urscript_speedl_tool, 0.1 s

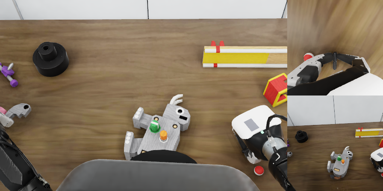R 194 858 364, 0 100 -2, -35 2 94, 7, tips -5 130 177, -4 155 174, -14 122 115, -33 124 111, -52 127 109. L -404 818 462, 20 93 30, -68 -8 73, 44, tips 10 110 183, 8 173 178, 17 123 114, 36 124 110, 55 127 108. Camera 864, -5 85 52, 100 6 0

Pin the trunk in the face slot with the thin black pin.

speedl(in_tool([0.000, 0.000, 0.000, 0.00, 0.00, 0.00]), a=5) # right
rq_move(255) # right
set_thumb([0.000, 0.000, 0.000]) # right
set_index([0.000, 0.000, 0.000]) # right
set_middle([0.000, 0.000, 0.000]) # right
set_ring([0.000, 0.000, 0.000]) # right
set_little([0.000, 0.000, 0.000]) # right
speedl(in_tool([-0.126, -0.051, 0.010, 0.16, -0.03, 0.42]), a=5) # left
rq_move(190) # left
set_thumb([0.000, 0.000, 0.000]) # left
set_index([0.000, 0.000, 0.000]) # left
set_middle([0.000, 0.000, 0.000]) # left
set_ring([0.000, 0.000, 0.000]) # left
set_little([0.000, 0.000, 0.000]) # left
